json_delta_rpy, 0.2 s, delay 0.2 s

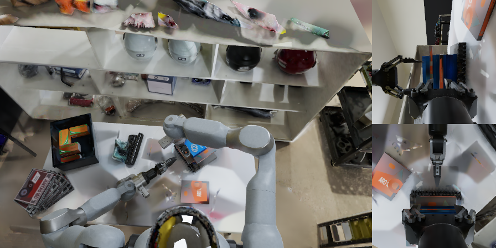R 495 27 143, 9 -10 -99, 79 62 0, 86. L 463 67 92, 61 -79 0, 0 0 -100, 30. Camera -7 -1 1294, 50 1 -87, 5 -100 1

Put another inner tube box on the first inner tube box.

{"right": {"position": {"x": 3.5, "y": -3.6, "z": -13.8}, "grip": 0.84}, "left": {"position": {"x": 8.0, "y": -10.7, "z": -4.1}}}
